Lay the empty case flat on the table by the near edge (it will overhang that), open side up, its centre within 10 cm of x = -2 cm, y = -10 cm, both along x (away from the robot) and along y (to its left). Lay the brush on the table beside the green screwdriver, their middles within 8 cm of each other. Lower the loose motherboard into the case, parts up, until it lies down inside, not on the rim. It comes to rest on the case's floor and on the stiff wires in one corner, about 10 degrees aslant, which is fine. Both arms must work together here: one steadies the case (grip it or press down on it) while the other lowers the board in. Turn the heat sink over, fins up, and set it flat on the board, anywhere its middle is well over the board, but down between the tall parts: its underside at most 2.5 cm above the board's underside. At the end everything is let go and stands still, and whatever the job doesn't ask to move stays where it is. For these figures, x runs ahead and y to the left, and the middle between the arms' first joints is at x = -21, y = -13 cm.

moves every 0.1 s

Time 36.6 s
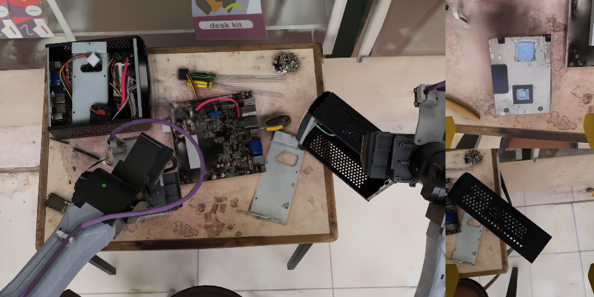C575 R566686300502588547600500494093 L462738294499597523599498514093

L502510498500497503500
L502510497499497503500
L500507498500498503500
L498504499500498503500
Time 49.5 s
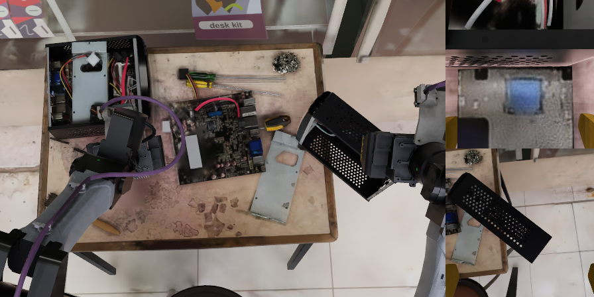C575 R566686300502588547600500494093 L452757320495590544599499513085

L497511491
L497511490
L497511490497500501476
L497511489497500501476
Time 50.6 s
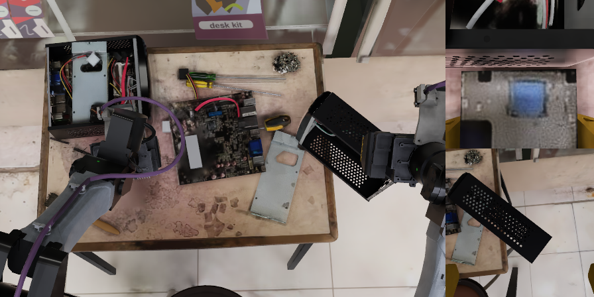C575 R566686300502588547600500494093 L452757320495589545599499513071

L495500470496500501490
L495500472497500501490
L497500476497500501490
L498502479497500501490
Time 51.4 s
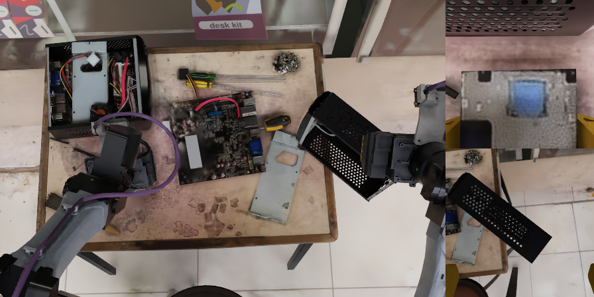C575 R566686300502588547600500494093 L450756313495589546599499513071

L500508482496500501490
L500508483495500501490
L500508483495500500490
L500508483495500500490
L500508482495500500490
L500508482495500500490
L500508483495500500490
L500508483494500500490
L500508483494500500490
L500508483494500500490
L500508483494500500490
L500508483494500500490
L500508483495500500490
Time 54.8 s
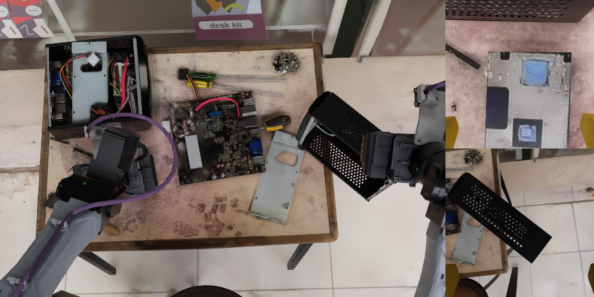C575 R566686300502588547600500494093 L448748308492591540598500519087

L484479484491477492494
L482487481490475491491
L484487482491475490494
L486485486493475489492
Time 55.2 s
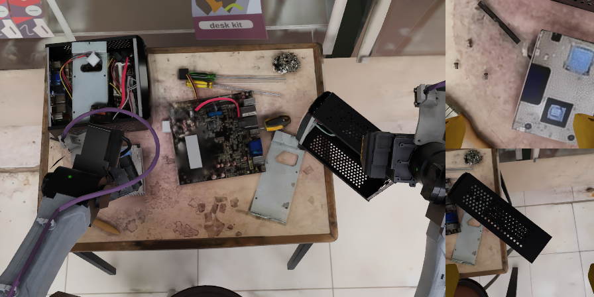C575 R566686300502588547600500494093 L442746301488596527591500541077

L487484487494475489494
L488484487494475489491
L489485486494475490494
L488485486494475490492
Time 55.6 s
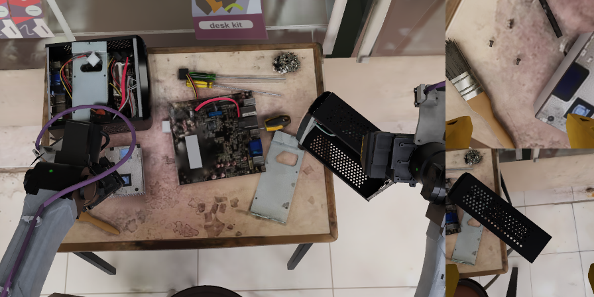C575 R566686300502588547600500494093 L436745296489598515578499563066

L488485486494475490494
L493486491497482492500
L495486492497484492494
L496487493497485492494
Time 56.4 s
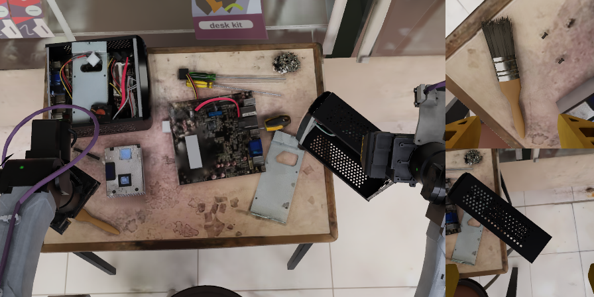C575 R566686300502588547600500494093 L430743290495600503556500583053

L497489496498489494500
L496489497498489494500
L496490496498489494500
L498490498498492495500
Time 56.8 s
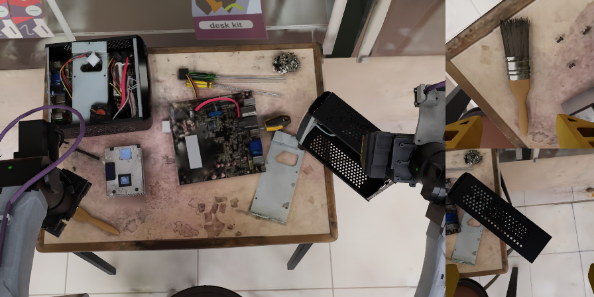C575 R566686300502588547600500494093 L428742288497600500548501588051

L501491500499494496500
L503492502500497496500
L503493502500497497500
L503493502500498497500
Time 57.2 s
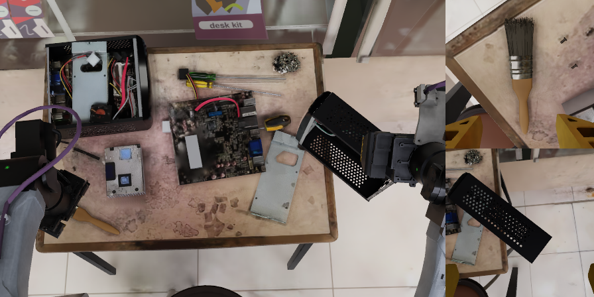C575 R566686300502588547600500494093 L427742288497600500546501589051

L502493502500498497500
L502493502500498497500
L502493502500498497500
L502493502500498497500
L502493503500498497500
L502493503500498497500
L502494502500498497500
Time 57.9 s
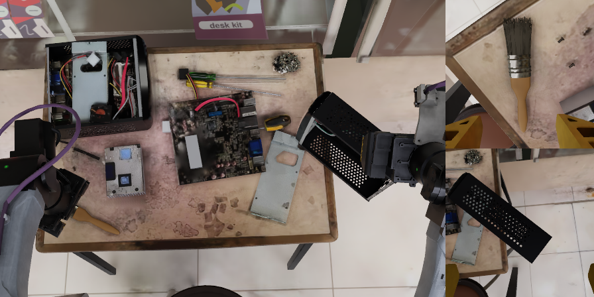C575 R566686300502588547600500494093 L428741288498600500546501589051

L502495501500498497500
L502496501
L501496502
L501496502
L501496502
L501496502
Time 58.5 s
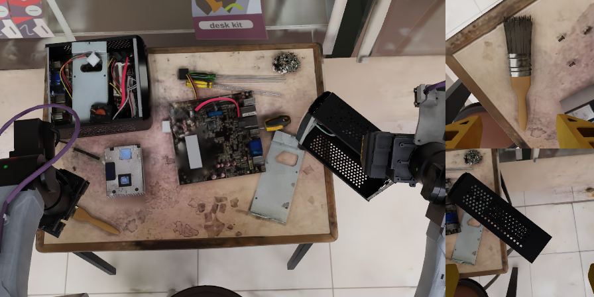C575 R566686300502588547600500494093 L428741288499600500545501589051

L501496502
L501496501
L501498500
hold
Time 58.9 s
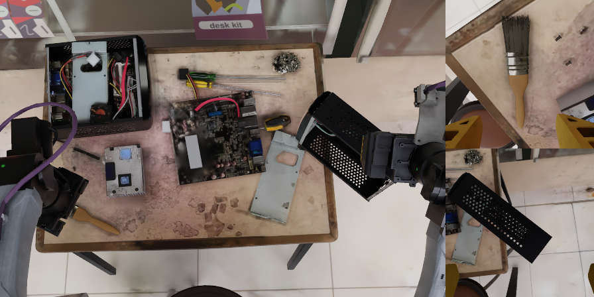C575 R566686300502588547600500494093 L428740288500600500544500590051

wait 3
L499515500500499500500
L498530500500498500500
L498534500
L499541502
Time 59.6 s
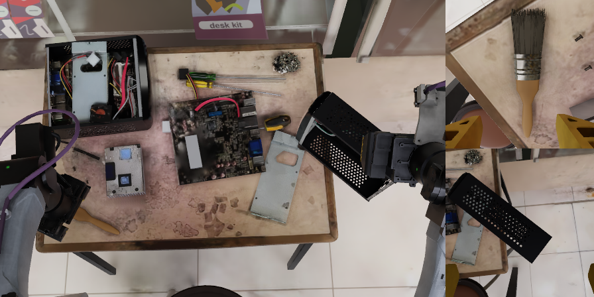C575 R566686300502588547600500494093 L428747286501600496543503590051

L499543508504499501500
L499534509505499501500
L499525510505500501500
L498517512507500501500
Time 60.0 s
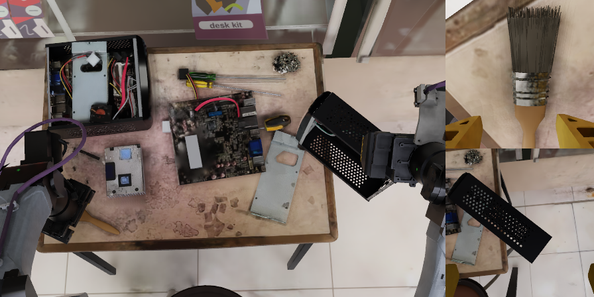C575 R566686300502588547600500494093 L428756286501600496542503591051

L499516509505500501500
L499516504503500501500
L499512503
L500509502503500501500
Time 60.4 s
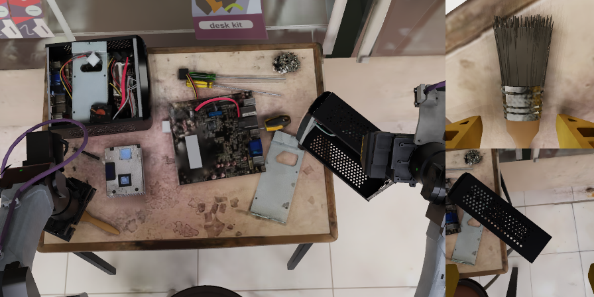C575 R566686300502588547600500494093 L428758288501600498542502591051

L500508502503500501460
L500507501502500501460
L500507501502501501469
L500506501502501501476
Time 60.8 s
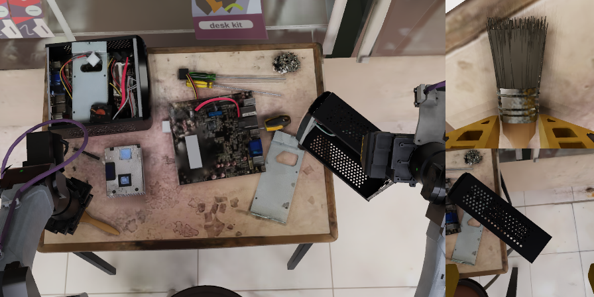C575 R566686300502588547600500494093 L428759288501600498541501591025

L500506501502501501476
L500507500502501501476
L500484500
L500461500
L506441505503500501490
L512430509504499500490
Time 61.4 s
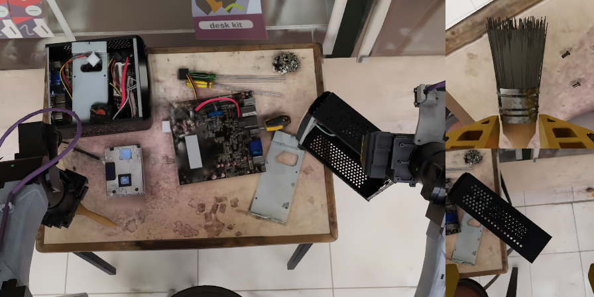C575 R566686300502588547600500494093 L428747291500600503541498591025

L523447508503498499490
L532466505500498499490
L536478506500497498490
L525486504500496499490
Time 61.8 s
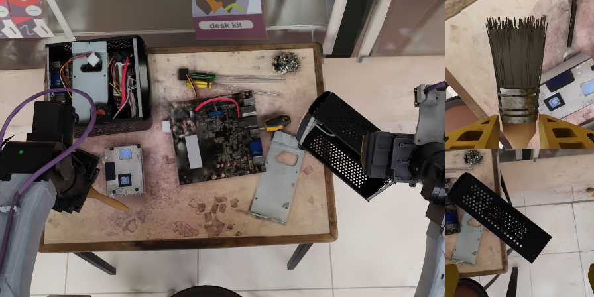C575 R566686300502588547600500494093 L437734296501600507541493591025

L524490511502495499490
L528494515503494499490
L536492522505495499490
L526494519505496499490
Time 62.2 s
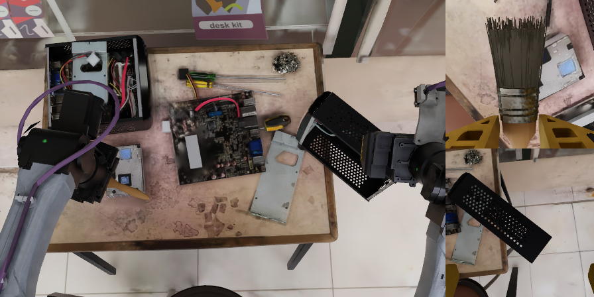C575 R566686300502588547600500494093 L446732300503600508538492592025

L526493522506495499490
L528493526507494499490
L537491532509495499490
L527494526509496499490
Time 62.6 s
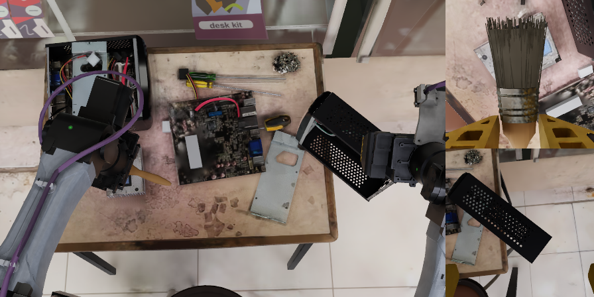C575 R566686300502588547600500494093 L455730305504599510534489593025

L525495529510495500490
L526495534510495500490
L533493540511496500490
L524495533510497501490
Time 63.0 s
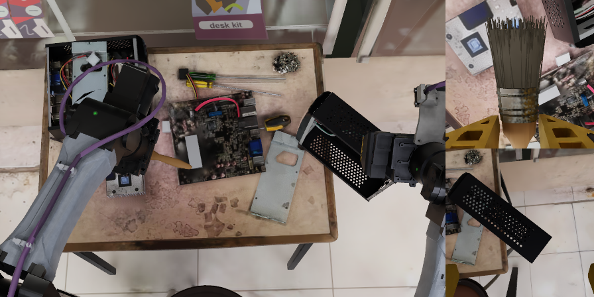C575 R566686300502588547600500494093 L464729311506599514531485594025

L522496534511496501490
L523497538512495501490
L529498544512495501490
L523499536511497501490
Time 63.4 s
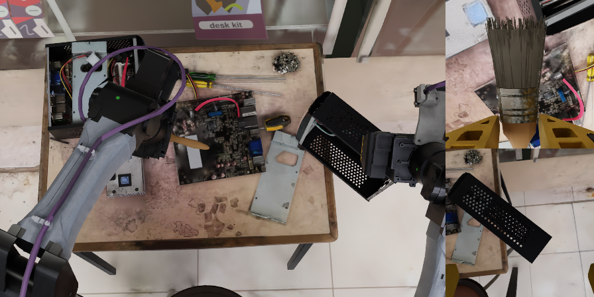C575 R566686300502588547600500494093 L471729320506598518527481594025

L522499538512496501490
L522499541512496501490
L527500548513496501490
L522501539512497501490
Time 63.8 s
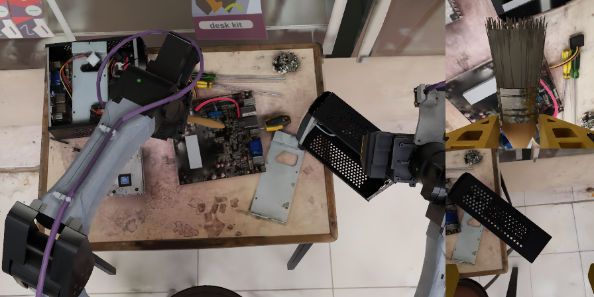C575 R566686300502588547600500494093 L478730329506597523523476594025

L519503538511497501490
L519502542512497501490
L524503551513496500490
L520503540511498501490
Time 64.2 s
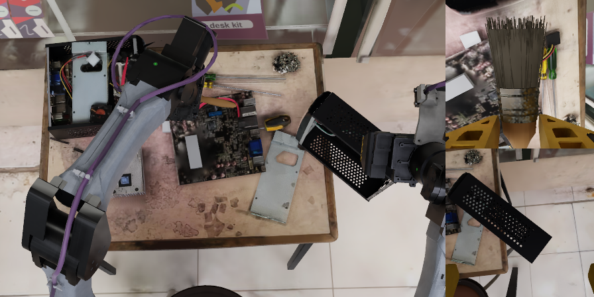C575 R566686300502588547600500494093 L483732339505596528520472594025

L520505539511498501490
L520504541511497501490
L524504549513497501490
L519505539511497501490
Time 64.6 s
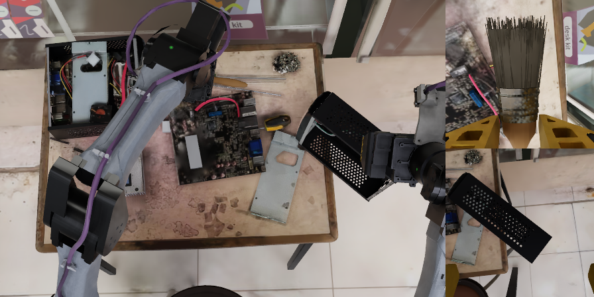C575 R566686300502588547600500494093 L488734349505594532517467593025

L519508537510498501490
L520510538510497501490
L522511542511497501490
L520522538510498502490
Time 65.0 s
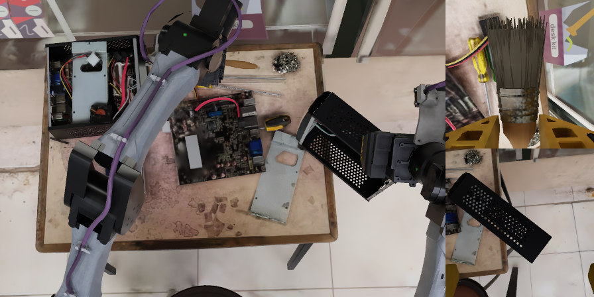C575 R566686300502588547600500494093 L493738359506593537514463592025

L518528533508498502490
L515523528508499502490
L514521525509499501490
L512517521509500501490
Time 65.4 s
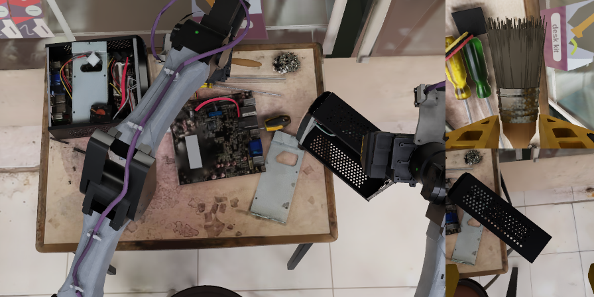C575 R566686300502588547600500494093 L495746364504593537513463592025

L512516521509500501490
L511518519508500501490
L510516516507500502490
L510512515508500501490
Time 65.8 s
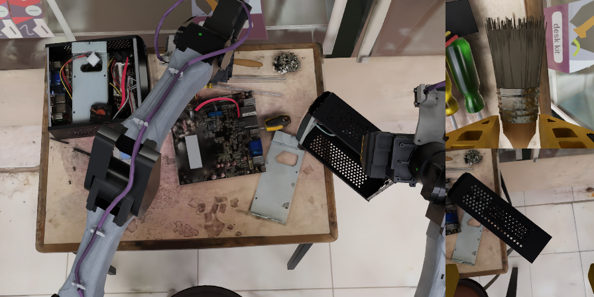C575 R566686300502588547600500494093 L496752365504593537513463592025

L509508514508500501490
L509508513508500501490
L507511510507500502490
L507514509506500502490
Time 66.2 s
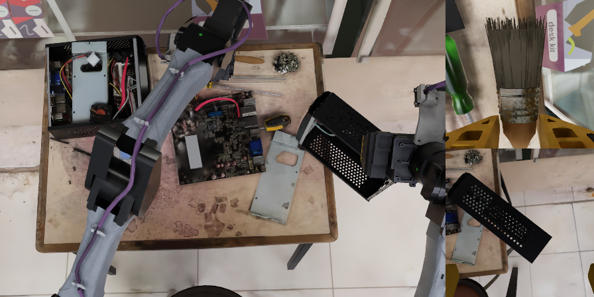C575 R566686300502588547600500494093 L497752367506592539513460591025

L506518507505500503490
L506517507505500503490
L505516506505500503490
L505514506505500503490
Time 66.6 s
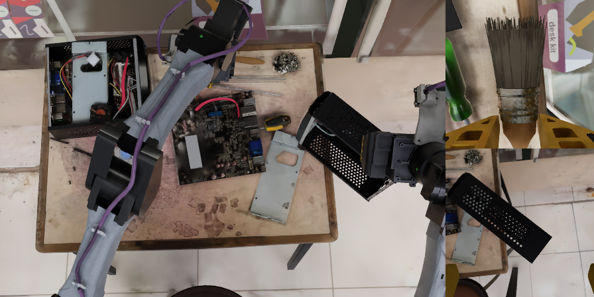C575 R566686300502588547600500494093 L497754367506592540513460591025

L505512506505500503490
L505510506505500503490
L505510506505500503490
L505510506505500503490
L505510506505500503490
L505510505505500503490
L505510505504500503490
L505510505504500503490
L505510505504500503490
L505509505505501503490
L505509505505501503490
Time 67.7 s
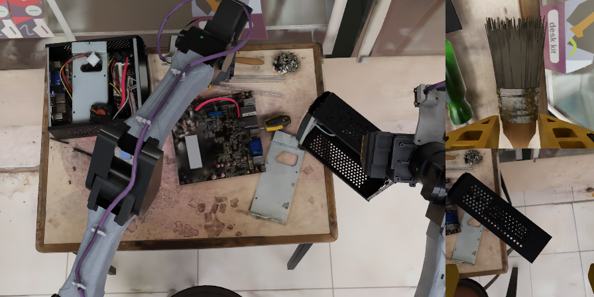C575 R566686300502588547600500494093 L497754367505592540512460591025

L505509505504501503490
L505508506505500502490
L505508506505501502490
L505507506505501502490
L505507506505501503490
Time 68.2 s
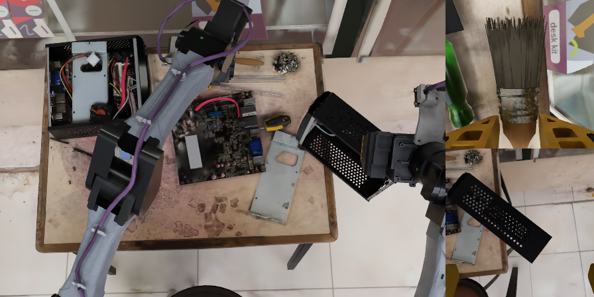C575 R566686300502588547600500494093 L497755367505592540512460591025

L505507506505501502490
L505507506505500502490
L505507506505500502490
L505507506505501503490
L505507506505501503490
L505507506505501503490
L505507506505501502490
R501503512499499500491 L505507506505500502514
R502507525499498500491 L505507505504500502509
R503509535499497500486 L504491505504500502507
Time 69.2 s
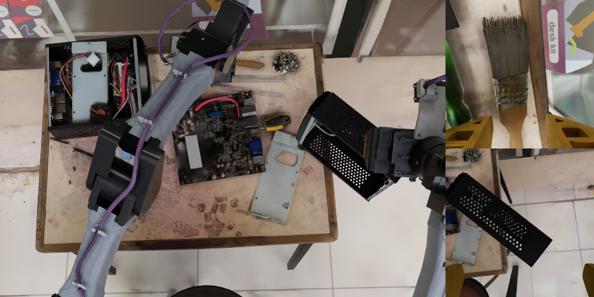C575 R567689303501590544600501495083 L498755368505591541513459590035

R503507541501496500491 L503476504503500502500
R502499532503497499495 L503474505503500502500
R502497532504496499491 L502466503503500502500
R501498534504496499491 L500468498500500504500
